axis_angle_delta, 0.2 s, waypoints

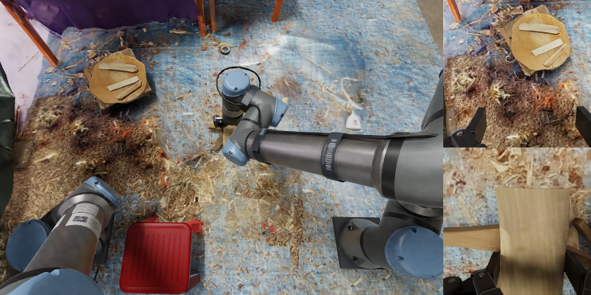R 418 -30 51, -1 0 -100, -3 -100 0, 67. L 370 542 472, 45 1 -89, 4 -100 1, 88. Camera 73 0 821, 33 1 -95, 2 -100 -1

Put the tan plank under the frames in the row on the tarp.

right position: 0.0 0.0 1.5; rotation: 0.85 -0.52 0.00 0.1; gripper: 2.7
